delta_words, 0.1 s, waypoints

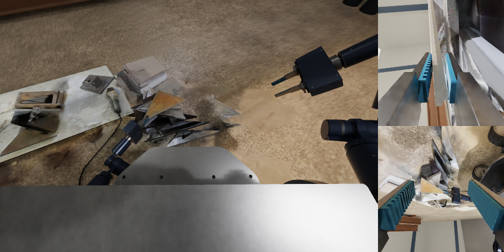R 377 397 370, -64 77 5, -8 0 -100, 58. L -263 678 383, 46 11 88, -13 99 -6, 14. Base. Camera 890, 1 90 44, 100 -1 0

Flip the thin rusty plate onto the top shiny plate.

R right 0 tipaway 0 close 1 L left 1 down 7 near 2 tipaway 0 open 25 B500500500
